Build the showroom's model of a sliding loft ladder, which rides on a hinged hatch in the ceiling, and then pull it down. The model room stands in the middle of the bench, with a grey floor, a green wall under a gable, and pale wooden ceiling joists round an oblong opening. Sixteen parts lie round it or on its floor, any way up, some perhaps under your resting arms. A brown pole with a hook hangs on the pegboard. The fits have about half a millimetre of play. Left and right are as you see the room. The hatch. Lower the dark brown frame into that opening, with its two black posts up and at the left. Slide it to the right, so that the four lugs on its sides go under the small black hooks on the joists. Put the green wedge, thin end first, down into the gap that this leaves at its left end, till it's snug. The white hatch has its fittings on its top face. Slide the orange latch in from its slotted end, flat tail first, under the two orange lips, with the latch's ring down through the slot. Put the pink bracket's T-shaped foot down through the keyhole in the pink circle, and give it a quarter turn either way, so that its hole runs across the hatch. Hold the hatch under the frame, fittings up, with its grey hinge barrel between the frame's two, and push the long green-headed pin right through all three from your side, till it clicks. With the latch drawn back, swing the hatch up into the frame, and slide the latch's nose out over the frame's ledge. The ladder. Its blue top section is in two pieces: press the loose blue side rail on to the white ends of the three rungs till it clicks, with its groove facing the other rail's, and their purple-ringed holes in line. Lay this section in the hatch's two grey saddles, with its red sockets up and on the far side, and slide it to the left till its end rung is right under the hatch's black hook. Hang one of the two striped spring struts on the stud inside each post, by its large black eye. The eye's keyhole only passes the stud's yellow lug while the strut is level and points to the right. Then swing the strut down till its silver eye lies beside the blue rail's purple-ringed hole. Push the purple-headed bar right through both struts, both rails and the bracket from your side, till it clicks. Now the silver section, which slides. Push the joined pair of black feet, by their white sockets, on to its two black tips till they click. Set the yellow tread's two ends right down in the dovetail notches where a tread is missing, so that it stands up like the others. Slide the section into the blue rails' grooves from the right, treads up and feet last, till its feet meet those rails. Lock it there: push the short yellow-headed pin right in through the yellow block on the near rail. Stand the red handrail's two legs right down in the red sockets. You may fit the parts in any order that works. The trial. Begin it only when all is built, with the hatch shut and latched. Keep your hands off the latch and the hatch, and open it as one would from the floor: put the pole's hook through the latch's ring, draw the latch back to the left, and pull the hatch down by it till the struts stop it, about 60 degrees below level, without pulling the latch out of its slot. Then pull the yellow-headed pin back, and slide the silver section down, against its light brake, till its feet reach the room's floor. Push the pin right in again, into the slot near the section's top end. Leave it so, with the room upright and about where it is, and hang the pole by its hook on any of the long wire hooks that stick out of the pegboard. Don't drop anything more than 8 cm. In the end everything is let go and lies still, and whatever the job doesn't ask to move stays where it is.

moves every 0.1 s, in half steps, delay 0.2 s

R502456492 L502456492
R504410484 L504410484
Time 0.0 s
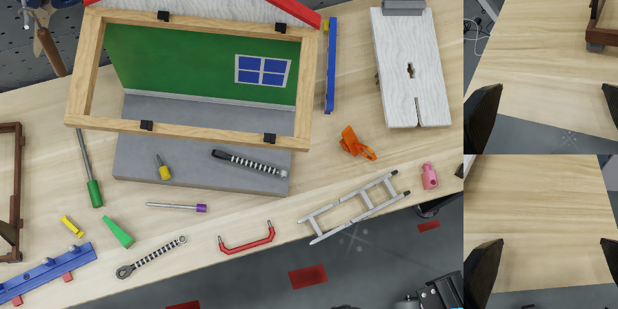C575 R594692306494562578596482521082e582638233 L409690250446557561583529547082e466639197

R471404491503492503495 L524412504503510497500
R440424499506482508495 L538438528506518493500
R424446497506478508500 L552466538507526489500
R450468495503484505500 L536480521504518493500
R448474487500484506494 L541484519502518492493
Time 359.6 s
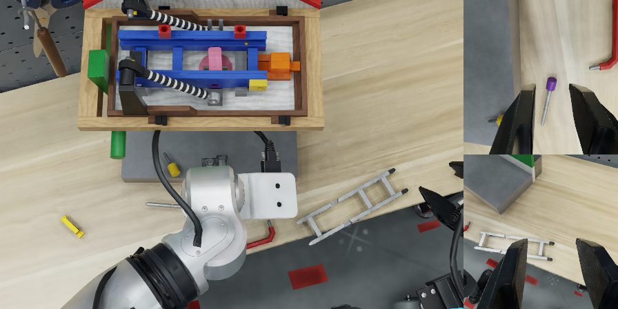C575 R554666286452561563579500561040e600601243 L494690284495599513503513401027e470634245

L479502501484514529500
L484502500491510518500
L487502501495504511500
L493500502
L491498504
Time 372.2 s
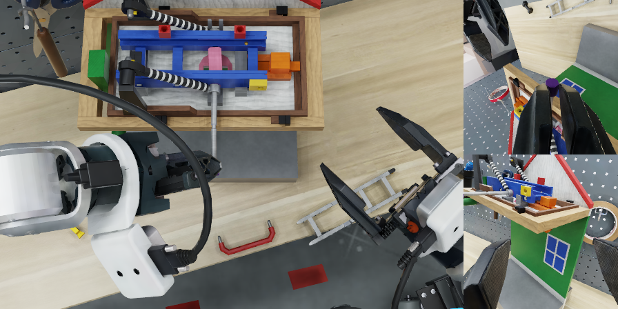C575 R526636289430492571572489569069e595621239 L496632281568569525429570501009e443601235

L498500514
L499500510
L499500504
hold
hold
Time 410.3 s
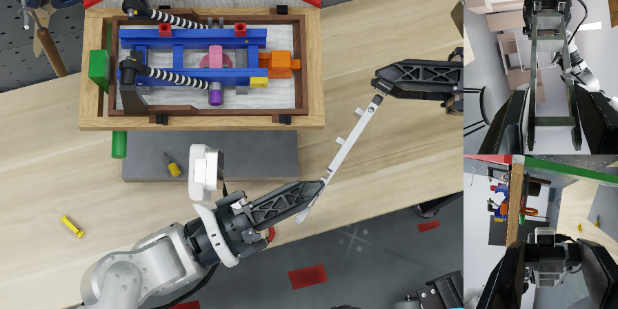C575 R534645306401511510512598517041e581617267 L522651281590482541488402483035e468643225

hold
hold
R502502499
R502504499
R502504499
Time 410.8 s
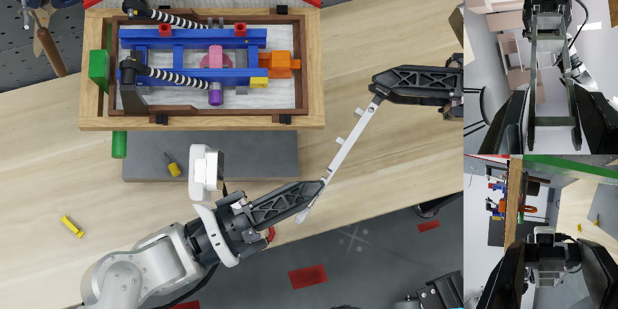C575 R534645305401510510512598518041e582618266 L522651281590482541488402483035e468643225

R502504499
R502504499
R502504499
hold
hold
hold
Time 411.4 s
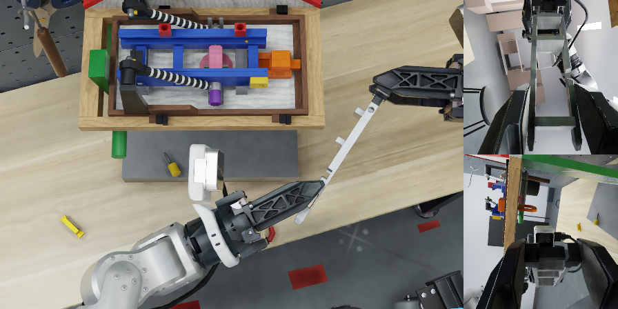C575 R534645305401511510513598517041e582618265 L522651281590482541488402483035e468643225

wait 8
R498500501498502501490
R498500501497506503490
R498500501499506504490
R496494501
R495490503
R496492501
R496494501
R498496501
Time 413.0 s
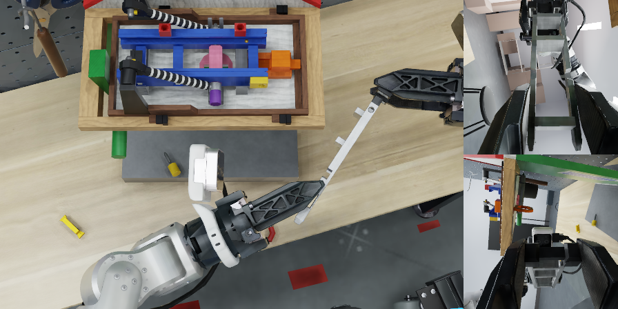C575 R534646305401510513512598516041e583618265 L522651281590482541488402483035e468643225

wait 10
R499500498
R496502493
R494502490
R494504490
R498502493
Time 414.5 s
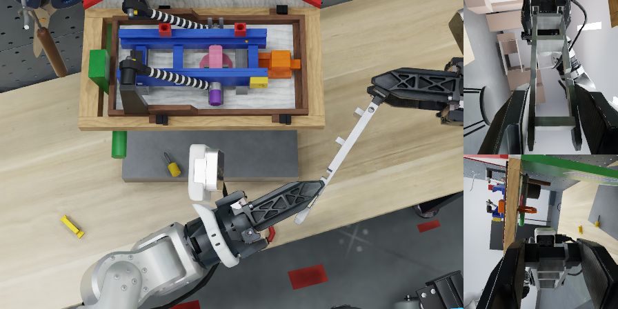C575 R533645305401509513511598516041e583619264 L522651281590482541488402483035e468643225

R499502496
hold
hold
hold
hold
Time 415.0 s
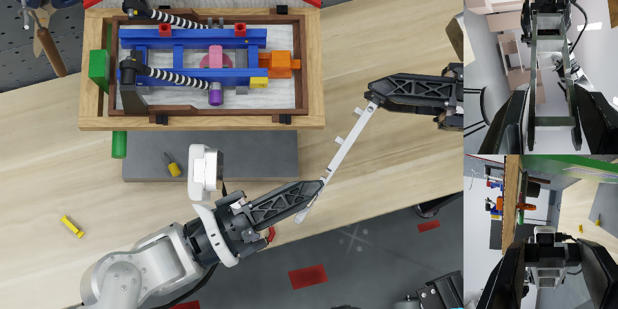C575 R533646304401509513511598516041e584619263 L522651281590482541489402483035e468643224

R497502495498498500490
R492504492
R490504489498496500490 L501498502502500499490
R491504487 L501494502
R491506485496494501490 L501492504502498499490
R489508485494494500490 L502490507
R493508488494496500490 L502490507504498499490
R493508488494496499490 L502490507
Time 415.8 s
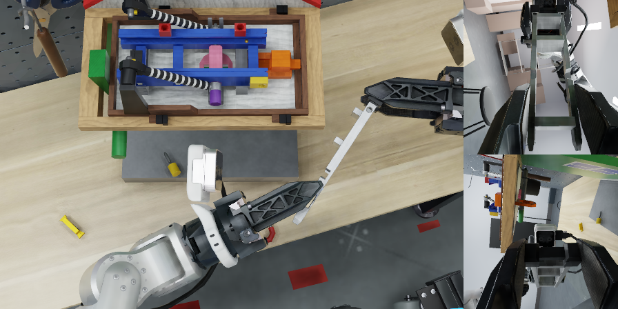C575 R532646303401509511511598516041e584619263 L522651281590482541489402483035e468643224

R492508490496496499490 L502490507
R494508490496496499490 L502490507
R496504493 L501492504
R497502495498498500490 L501496502502500499490
R500502498 L500498500
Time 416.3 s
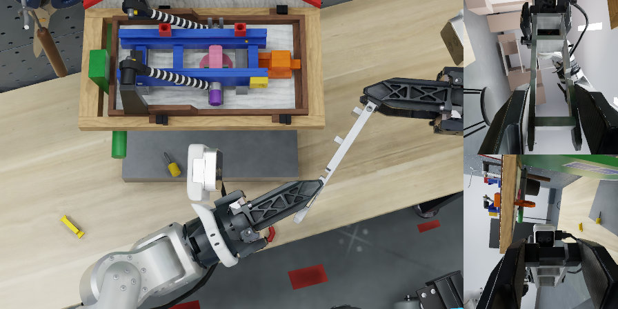C575 R532646303401509512511598517041e584619263 L522651282589483541489402483035e468643224

R502500500500500500490 L500502498500500500490
hold
hold
hold
hold
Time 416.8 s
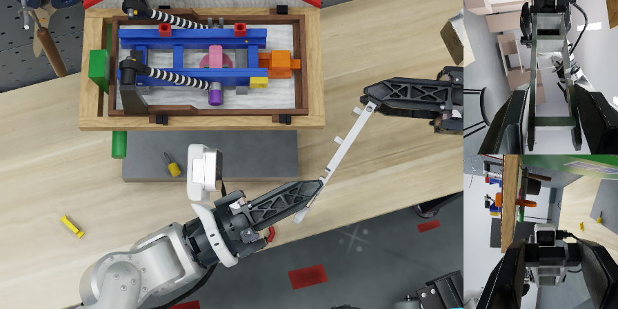C575 R532646303401509511511598516041e584619263 L522651282589482541488402482035e468643224

R500502500500500500514
R500502500500500500513
R500500500500500500510
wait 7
R521498499
R542496496
R556498492
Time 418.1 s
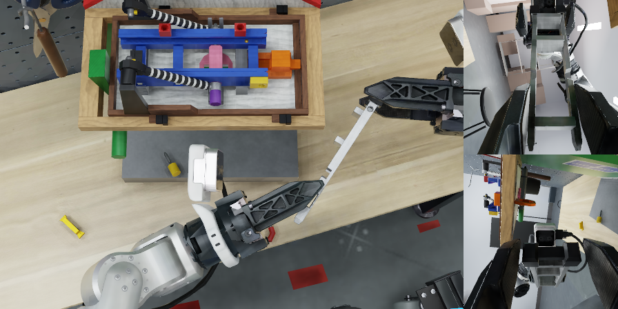C575 R532646303401509511510598516052e584619263 L522651282589482541489402482035e468643224

R558500490
R537502493
R517506496
L497504497512500509490
L491510494524498519490
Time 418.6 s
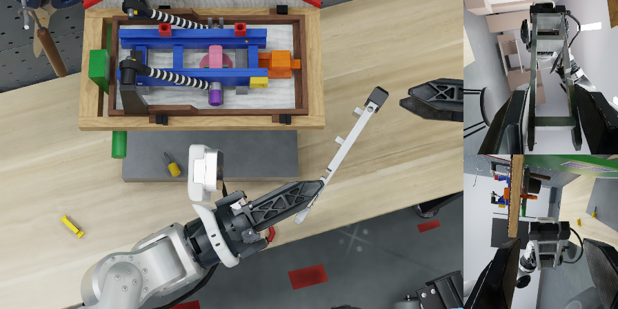C575 R542645301401509511511598516052e586617262 L522651281589482541488402482035e467643224

L491510494533496525490
L491512494536494528490
L495508497539494526490
L495506497539494526490
L496504499539494526490
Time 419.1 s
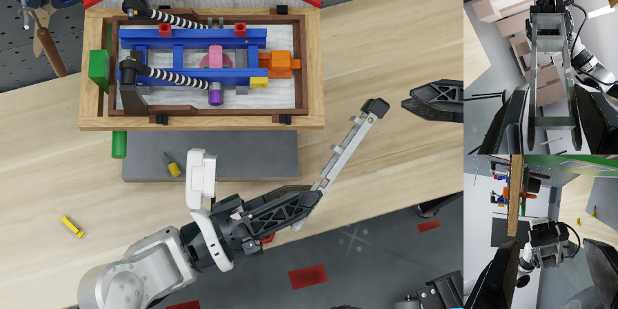C575 R542645301401509511511598516052e586617262 L521653280591488540505408462035e466643222

L496502499539492524490
L498502500539492524490
L498502500539492524490
L498500501541492527490
L498498501541492527490
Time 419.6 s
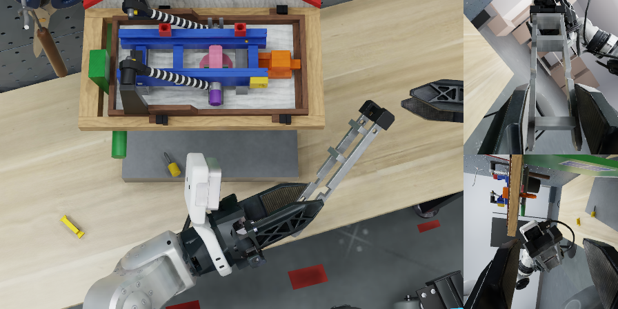C575 R542645301401509511511598516052e586616262 L521654280590494542523424439035e466643218

L498500501538492528490
L497502503538492528490
L497504503538494530490
L495506503538494530490
L496508501535496532490
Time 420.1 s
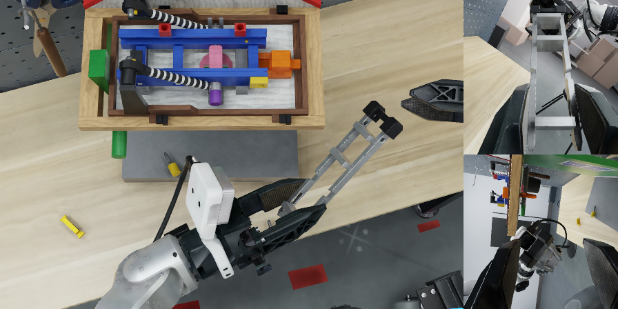C575 R542645301401509511511598516052e586616262 L521655280589499546539450423035e465643216

L496508501533498533490
R494498499512492493500 L496508501533500533490
R486498498526486486500 L497510503533502533490
R484498498535480482500 L496508507535502534490
R486498498537478483500 L496506509534504536490
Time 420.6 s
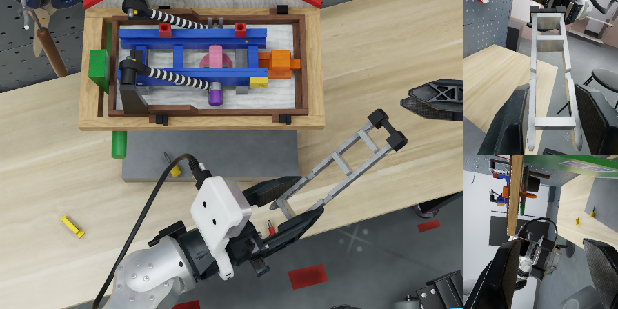C575 R541645301401511509512597520052e586616263 L520656280588507547548477415035e464642216

R490496498538478481500 L495502513534502536490
R493496494538478481500 L498494516535502532490
R493496494537478483500 L499494512524502520490
R493496494539476485500 L499496506512502509490
R495494495539476485500
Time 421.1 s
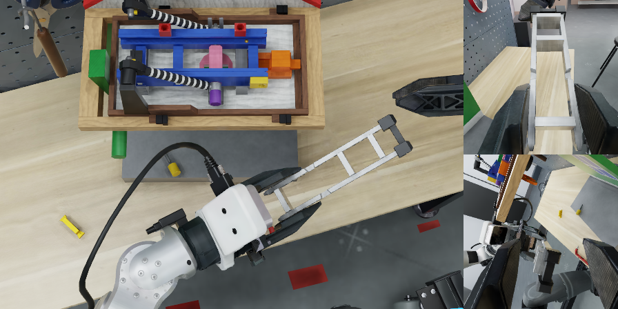C575 R539644301403524497519584551052e587613263 L520657283586517548547511412035e463641218

R496494493539476485500 L496498501
R494492492537474485500 L496500501
R494494492539474485500 L496500501
R494494492538474487500
R494494492538474487500
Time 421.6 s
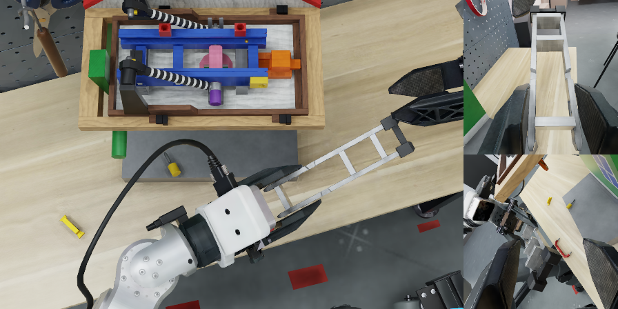C575 R537643299408537488516565575052e588611263 L520657283586517548546512412035e462641218

R492494492538474489500
R492494492538472489500
R490494491538472489500
R492494492538472489500
R490496491537472491500
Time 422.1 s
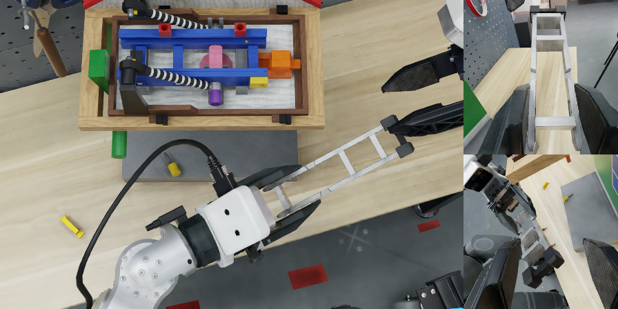C575 R536643297415549481503541591052e588608263 L520657283586517548546513412035e462641218

R490496491537470491500
R492496492537470491500
R492496490537470491500e504480501
R493498488537470491500e504480499
R493500486535470490500
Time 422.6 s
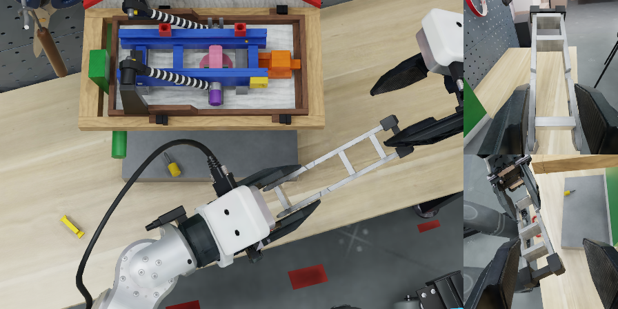C575 R534642295422559477486519597052e589607263 L520657283586517548546513412035e462641218

R496504484534470490500
R499504487534470490500
R500500492524480494500
R502502492520484495500
R504502493518484494500
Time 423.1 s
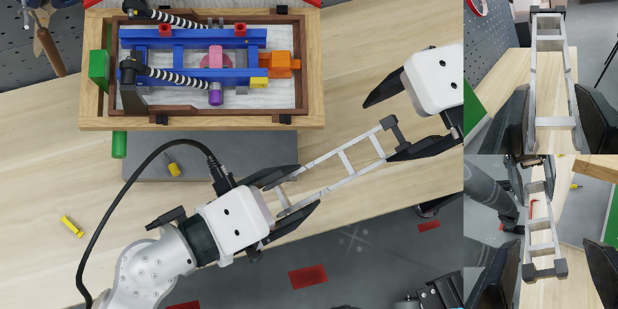C575 R534643291433571476463496593052e590604263 L520657283586517548546513412035e462641218

R507506489518482494500
R506508491516486494500
R503504495511492497500
R500502498504496499500
hold
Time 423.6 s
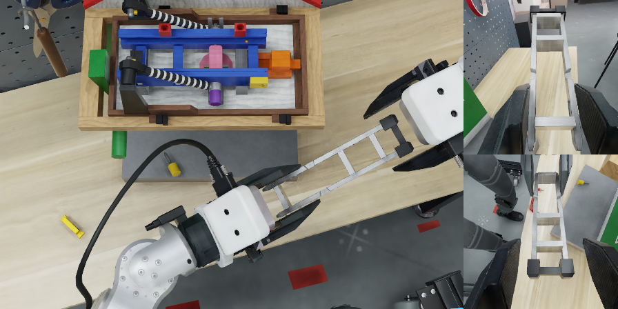C575 R535644289439576478453488587052e590603262 L520657283586517548546513412035e462641218

hold
hold
hold
R490512499
R483524496500504500500
R479530495
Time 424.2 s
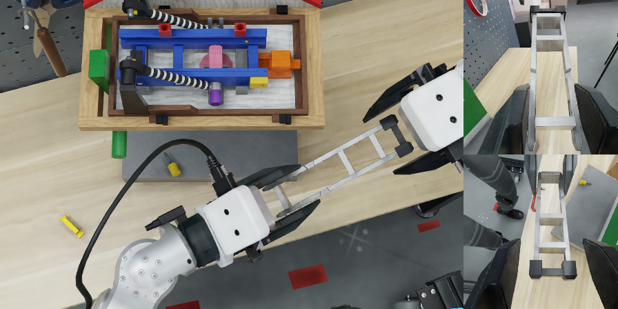C575 R534645289439576477452488587052e590603262 L520657283586517548546513412035e462641218

R480528491
R483524494
R491516496
R493512496500500500493
R491512496500500500493
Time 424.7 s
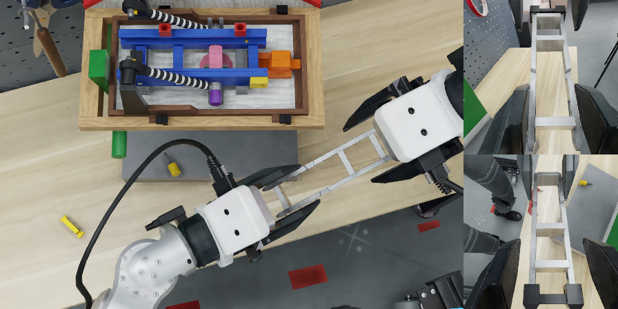C575 R530650288439576478454488588052e589606263 L520657283586517548546513412035e462641218

R489514493
R489514493
R491514494
R493512496
R497508497
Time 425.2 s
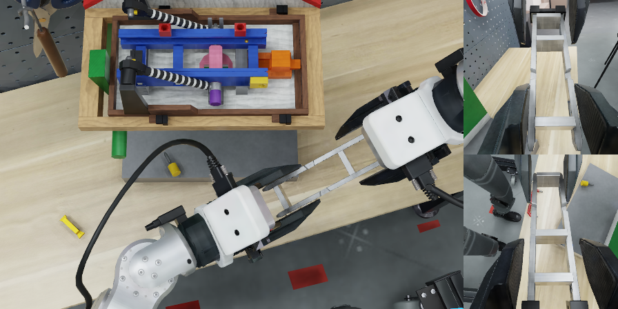C575 R528653287439576478454488588046e588608264 L520657283586517548546513412035e462641218

R499504498
hold
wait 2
R499500498
hold
hold
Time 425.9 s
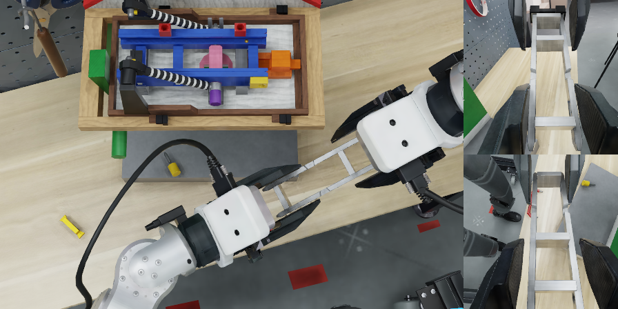C575 R528654287439576478454488588046e588608264 L520657283586517548546513412035e462641218

hold
hold
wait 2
R500500500500500500460
R500500500500500500460
R500500500500498500465
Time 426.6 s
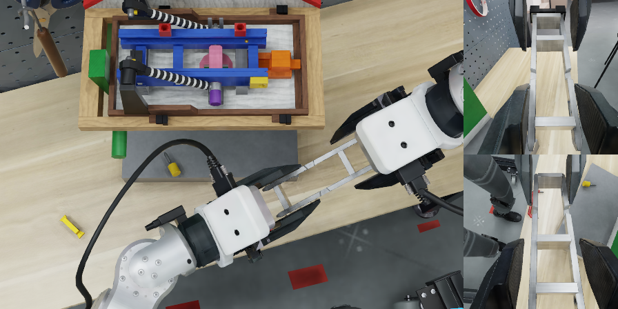C575 R528654287439576479454487588035e588608264 L520657283586517548546513412035e462641218

R500500500500498500465
R500500500500500500465
hold
hold
hold
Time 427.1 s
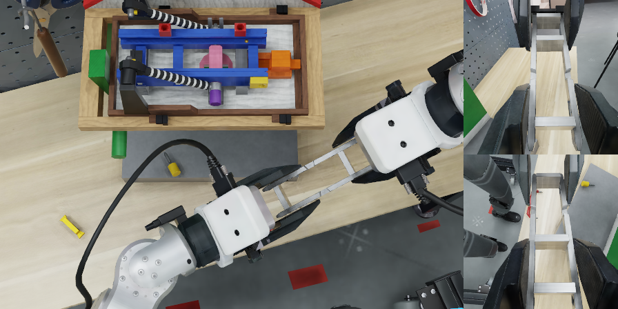C575 R528654287439576479454487588035e588608264 L520657283586517548546513412035e462641218

hold
L500500500500498500514
L500500500500498500510
L500500500500500500508
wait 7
L478498488
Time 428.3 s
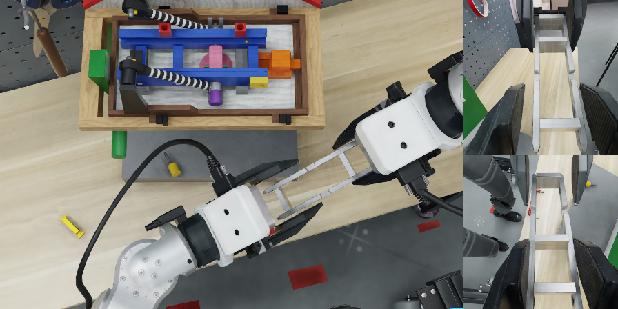C575 R528654287439576478454488588035e588608264 L520656283586517548547513412045e461640217

L456492477
L444484467
L444474467
L449486481497484495500
L454498494491470494500
R480522497498508510490 L460506504487462493500
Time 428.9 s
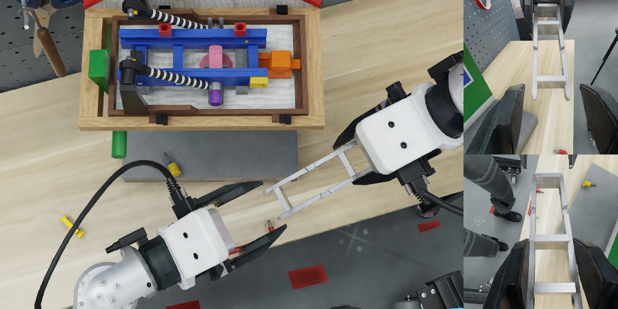C575 R528654287439576478454488588035e588609264 L509657277585519549547512413045e457637211

R461544492495516519490 L459510506487462495500
R459548492495516521490 L468508504490470498500
R459552490497522522490 L467512502488468499500
R456556487496528524490 L460518502486464498500
R468542488496520516490 L469514500488474497500
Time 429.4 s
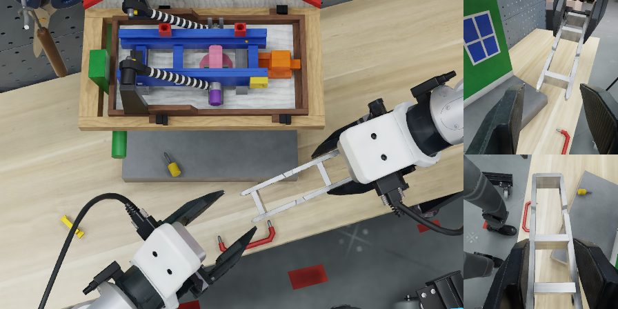C575 R522660285429569482463486592035e587615263 L501659277571522566568503426045e457635203

R470538488496522516490 L467516500488472499500
R467544485494526517490 L461522498486466498500
R461552474491534520490 L453530496482458497494
R465550477493536519490 L453530498482456497494
R471544476492538516490 L453532498482456497494
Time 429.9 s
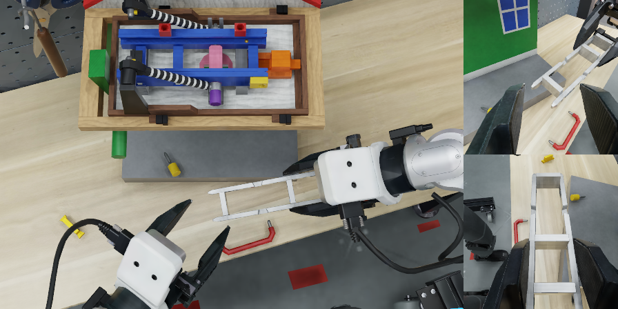C575 R513672282417556498489487599035e584625257 L492664276551531580585495448043e459634197

R473542477492538516490 L453532498482456497500
R480540474491538512490 L451534498482456497495
R482538473491538512490 L452536496482456497500
R487536470490538508490 L454538494482456499495
R489534468490538508490 L456538495482456499500
